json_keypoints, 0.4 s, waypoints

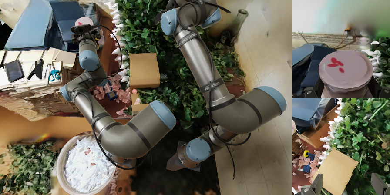R 572 14 585, 40 41 -82, 67 -74 -4, 87. L 533 423 536, 92 34 -19, 35 -94 0, 80. Camera -169 49 1098, 48 3 -88, 7 -100 0
{"right": {"points": [523.8, -34.8, 684.0, 536.2, 53.8, 587.6, 607.9, -26.0, 583.3]}, "left": {"points": [422.6, 382.4, 558.7, 550.4, 376.3, 535.5, 515.7, 470.2, 535.9]}}

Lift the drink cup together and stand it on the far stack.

{"right": {"points": [415.8, -233.0, 626.9, 463.6, -163.9, 525.7, 486.2, -269.0, 521.8]}, "left": {"points": [422.5, 381.7, 559.8, 547.2, 384.0, 536.6, 518.6, 461.3, 536.7]}}
